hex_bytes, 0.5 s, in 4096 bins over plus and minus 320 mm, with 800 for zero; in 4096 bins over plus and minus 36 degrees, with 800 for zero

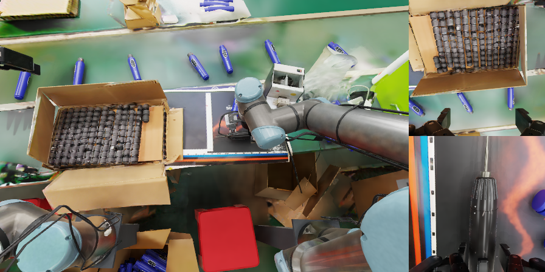R 199 728 330, 26 97 2, -7 0 100, 49. L -426 345 317, -1 89 45, -100 -2 2, 87. Camera 758, 0 92 40, 100 0 0

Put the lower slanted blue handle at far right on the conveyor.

51E74577C6677EA27071C80080080080080080001B
